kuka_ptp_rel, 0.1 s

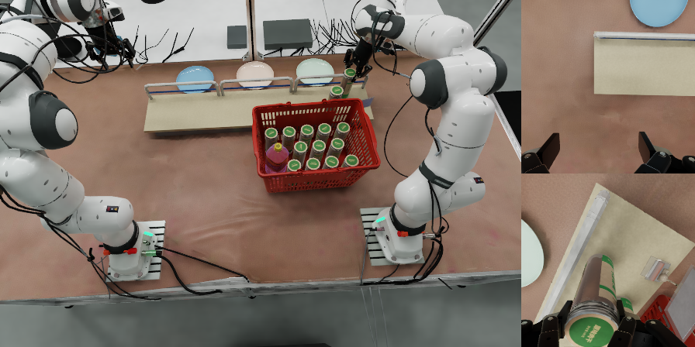R joints 6 25 -3 -95 17 113 57, 635 -424 193, -13 25 -96, -89 -46 0, 54. L joints -2 3 0 -96 0 93 -4, 549 496 398, -9 0 -100, 1 -100 0, 89. Camera -293 11 1165, 44 -1 -90, -6 -100 -2

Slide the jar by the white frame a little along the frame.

R: PTP_REL {A1 0.54, A2 -0.76, A3 -0.35, A4 -1.58, A5 0.75, A6 1.89, A7 3.63}
R: GRIP(13.0)
